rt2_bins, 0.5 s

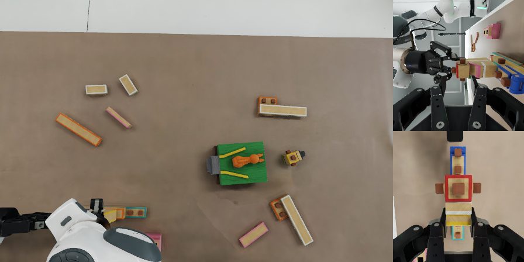R 313 251 145, 2 25 -97, 100 -2 1, 32. L 311 363 154, 0 -100 -1, 2 1 -100, 48. Camera 452 1 864, 15 -2 -99, 0 -100 2

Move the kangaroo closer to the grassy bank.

0 128 128 128 128 128 128 254 128 128 128 128 128 128 116
